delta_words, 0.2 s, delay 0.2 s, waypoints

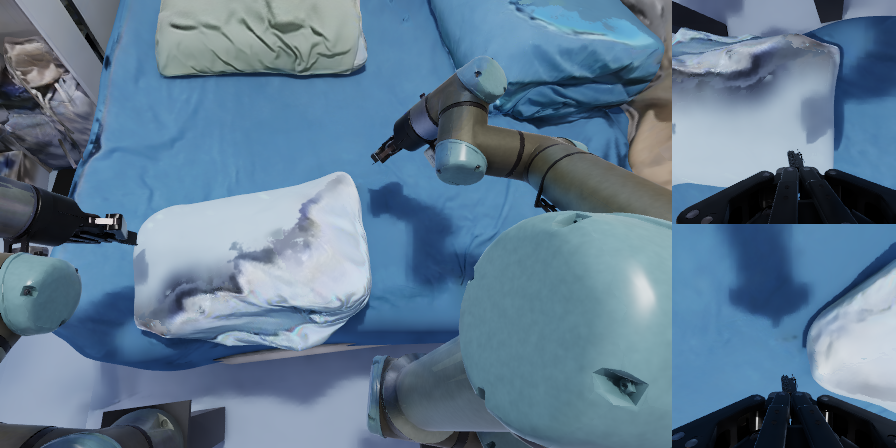R 142 613 488, -38 90 20, -64 -10 -76, 0. L -338 559 235, 32 93 19, -94 34 -6, 0. Camera 759, 6 89 44, 100 -7 0

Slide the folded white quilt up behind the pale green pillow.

R right 2 up 4 near 18 tipaway 0 open 1 L right 5 near 25 tipnear 1
